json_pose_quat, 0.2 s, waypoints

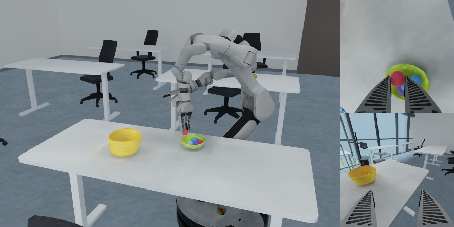R 339 -261 217, 93 -1 -37, -2 -100 -1, 119. L 329 61 101, 6 28 -96, -91 -38 -17, 36. Camera 1019 1689 859, -32 -88 -34, -94 34 0
{"right": {"position": [0.339, -0.261, 0.217], "rotation": [0.001, 0.827, -0.009, 0.562], "gripper": 0.119}, "left": {"position": [0.329, 0.061, 0.101], "rotation": [0.134, -0.830, 0.539, 0.050], "gripper": 0.036}}

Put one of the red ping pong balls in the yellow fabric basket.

{"left": {"position": [0.361, 0.057, 0.107], "rotation": [0.125, -0.836, 0.533, 0.025], "gripper": 0.034}}
